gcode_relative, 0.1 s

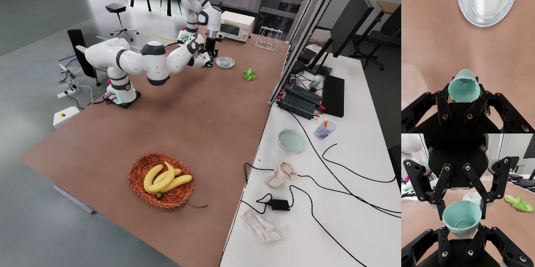R 384 70 108, 4 88 -46, 100 -5 0, 68. L 384 65 145, -1 -17 -99, 100 -5 0, 78. Camera 866 -1153 875, -22 55 -80, 90 44 5

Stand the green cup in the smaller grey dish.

T1 G91 G1 X-0.6 Y-0.1 Z-0.1 A0.0 B0.0 C0.0 S33.7
T2 G91 G1 X-0.3 Y-0.9 Z0.6 A-0.2 B0.2 C0.1 S37.5
